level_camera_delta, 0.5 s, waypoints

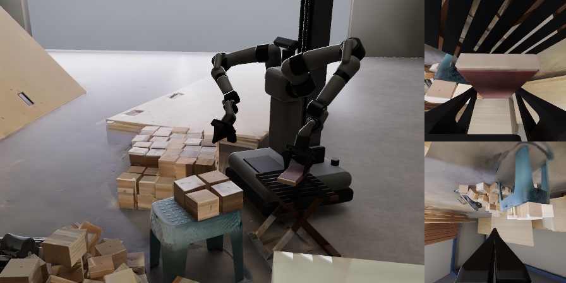R 9 638 1753, -52 58 -62, 77 0 -64, 0. L 314 666 1496, -26 88 -40, 84 0 -54, 71. Camera 1050, 0 34 94, 100 0 0

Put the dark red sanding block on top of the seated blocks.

R500500500500500500500 L406446478500513500459
